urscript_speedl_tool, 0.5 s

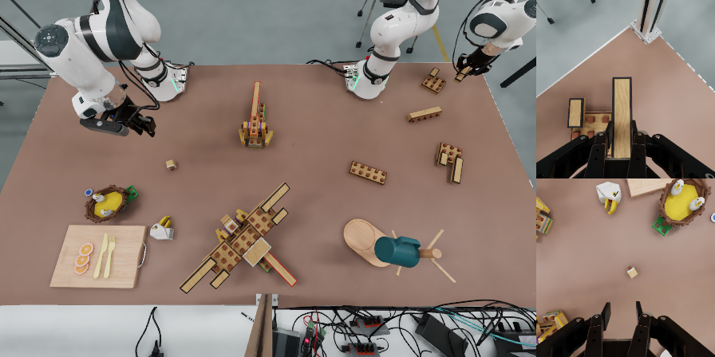R -442 659 415, 0 100 0, -98 0 21, 43. L 936 841 845, 16 97 19, 77 -1 -64, 31. Camera 939, -2 94 34, 100 2 0

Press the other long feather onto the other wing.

speedl(in_tool([0.000, 0.000, 0.000, 0.00, 0.00, 0.00]), a=5) # right
rq_move(133) # right
speedl(in_tool([0.023, -0.042, 0.051, 0.00, 0.00, -0.01]), a=5) # left
rq_move(255) # left
